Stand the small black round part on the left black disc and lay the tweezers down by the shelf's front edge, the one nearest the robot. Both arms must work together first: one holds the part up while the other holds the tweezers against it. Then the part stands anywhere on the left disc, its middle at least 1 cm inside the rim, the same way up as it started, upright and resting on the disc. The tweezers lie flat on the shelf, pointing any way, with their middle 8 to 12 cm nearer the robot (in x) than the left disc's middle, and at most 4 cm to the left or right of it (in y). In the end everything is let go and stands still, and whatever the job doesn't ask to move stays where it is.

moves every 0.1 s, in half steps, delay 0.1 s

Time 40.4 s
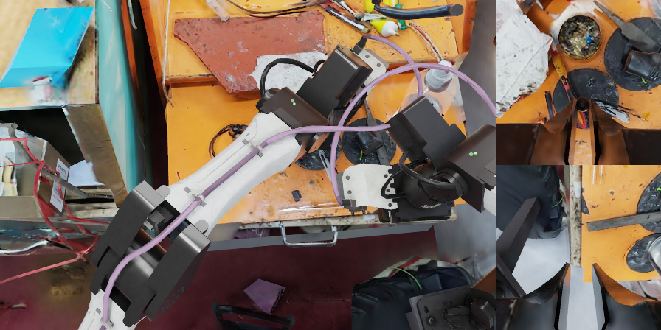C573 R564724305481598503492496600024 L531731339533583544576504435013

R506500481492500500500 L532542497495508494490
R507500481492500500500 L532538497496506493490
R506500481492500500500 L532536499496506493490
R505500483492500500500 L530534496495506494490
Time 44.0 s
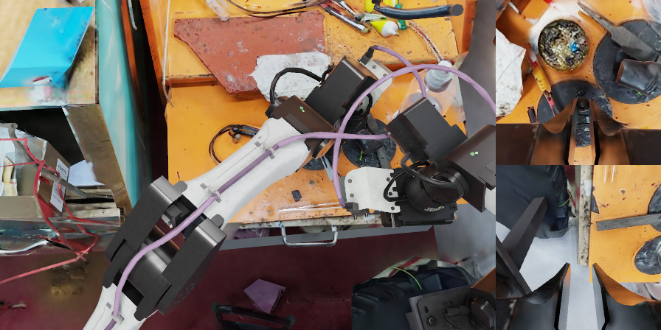C573 R564724303481598498491500600024 L535738339536583542574502433013

L505514497
L503514497
L505514497
L503512497
L503510497
L503508497
L503508497
L503508497
L503508497
L503508497
L503508497
L503508497
L501508496
L501506498
L501506498
L501506498
L501506498
L501506498
L501506498
L501506498
L501506498
L501506498
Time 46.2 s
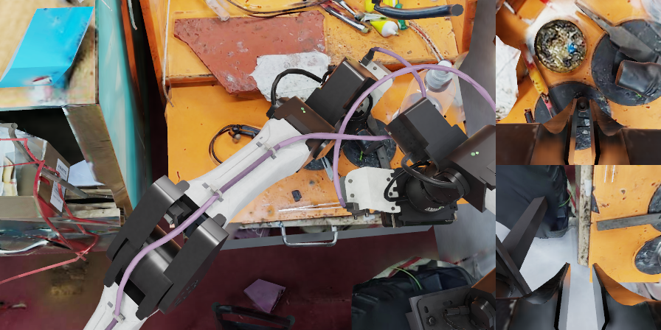C573 R564724303481598498491500600024 L536739339536583542574501433013

hold
hold
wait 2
L499502498498500499519
L499502498498500499519
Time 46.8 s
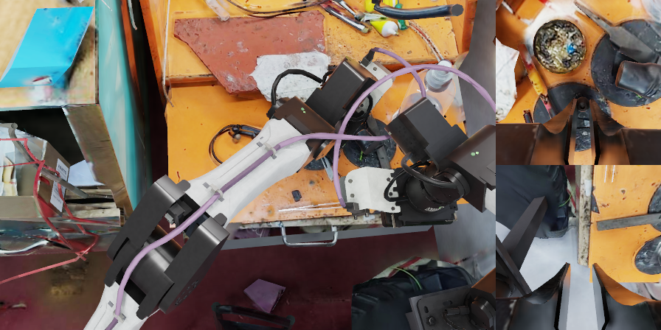C573 R564724303481598498491500600024 L536739339536583541574501432014

L499502498498500499516
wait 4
L498490501
L498482501
L498460501
L496436501
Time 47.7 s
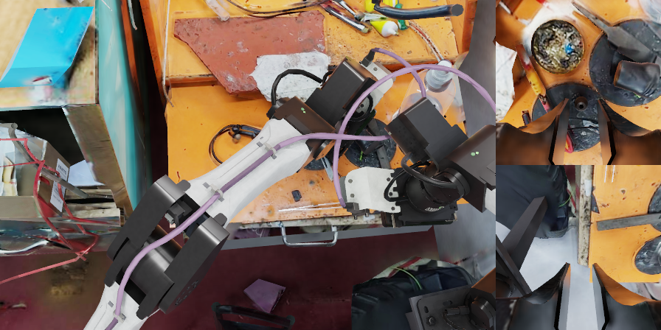C573 R564724303481598498491500600024 L536739338537583541573501432031

L485410496
L471392485
L455390475
L448378470
